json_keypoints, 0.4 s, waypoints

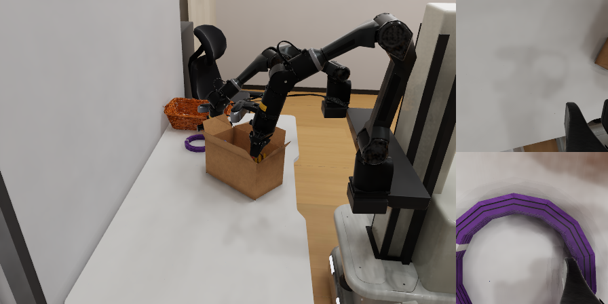R 488 -220 31, 15 -39 -91, -93 -37 0, 32. L 297 282 256, 25 -6 -97, -22 -98 0, 23. Camera 276 1183 758, 9 -87 -49, -99 -11 0
{"right": {"points": [469.7, -172.8, 140.1, 511.6, -210.1, 31.0, 463.6, -229.0, 31.2]}, "left": {"points": [267.3, 288.9, 372.3, 292.4, 261.0, 256.4, 301.8, 302.8, 256.3]}}

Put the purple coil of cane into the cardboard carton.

{"right": {"points": [470.0, -173.6, 128.7, 512.9, -210.2, 19.6, 464.9, -229.4, 19.4]}, "left": {"points": [267.4, 287.6, 372.0, 292.3, 260.2, 255.9, 301.6, 302.6, 256.0]}}
